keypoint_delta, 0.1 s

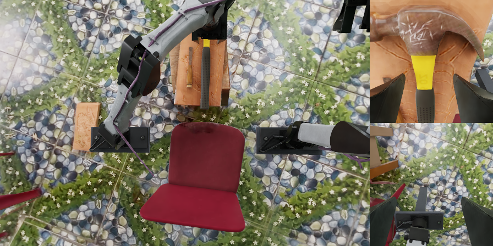R 362 553 268, 1 89 46, 100 -1 0, 87. L 25 813 353, 1 98 21, 100 -1 -3, 65. Camera 1219, -7 100 7, 100 7 0

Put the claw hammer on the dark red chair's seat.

L495511504456501497541500495
